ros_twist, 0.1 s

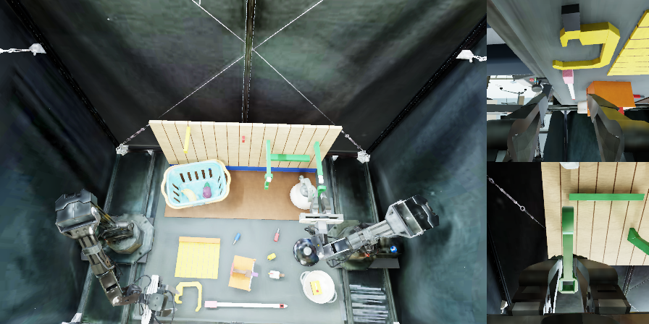R 144 -285 253, 100 0 -1, 0 100 0, 11. L -230 230 91, -7 -74 -66, 100 -9 0, 44. Camera -216 12 1228, 44 -1 -90, 2 -100 2

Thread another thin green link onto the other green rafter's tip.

right_twist: {linear: {x: 0.017, y: 0.001, z: 0.000}, angular: {x: 0.00, y: 0.00, z: 0.00}}
right_gripper: {position: 0.000}
left_twist: {linear: {x: 0.000, y: 0.000, z: 0.000}, angular: {x: 0.00, y: 0.00, z: 0.00}}
left_gripper: {position: 0.044}
